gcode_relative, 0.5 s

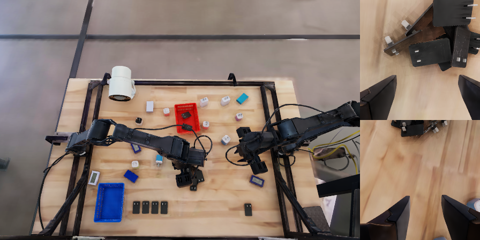R -62 -232 136, -14 50 -86, 97 26 -1, 31. L -100 -1 66, -11 -14 -98, -97 -19 14, 61. Camera -302 15 1041, 41 -1 -91, 0 -100 1

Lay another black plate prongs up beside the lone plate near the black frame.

T1 G91 G1 X0.0 Y0.0 Z0.0 A0.0 B0.0 C0.0 S29.8
T2 G91 G1 X25.3 Y-15.6 Z-2.1 A1.2 B0.0 C20.4 S60.8
